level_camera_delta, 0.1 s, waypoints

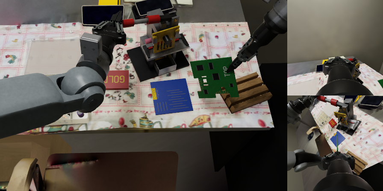R 252 698 459, -44 87 -20, 50 43 75, 4. L -67 602 592, 23 18 96, 97 0 -24, 2. Camera 876, 0 88 47, 100 0 0

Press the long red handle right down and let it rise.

R516491506507479484496 L500500500499501500501
